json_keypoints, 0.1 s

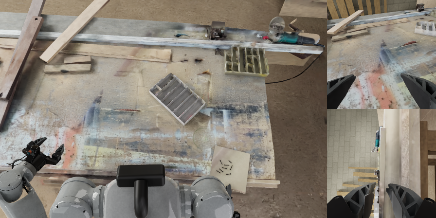R 75 -377 4, 94 -33 -1, -1 0 -100, 24. L 258 412 177, 77 -28 -57, -36 -93 -3, 79. Camera -27 -46 1275, 37 -2 -93, -2 -100 2
{"right": {"points": [-38.1, -337.4, 4.6, 75.4, -376.9, 25.6, 75.0, -376.8, -18.5]}, "left": {"points": [165.8, 445.8, 245.1, 240.6, 366.2, 175.1, 276.2, 458.3, 178.1]}}

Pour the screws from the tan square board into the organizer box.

{"right": {"points": [-33.0, -339.4, 4.9, 80.3, -379.2, 26.2, 80.1, -379.2, -17.4]}}
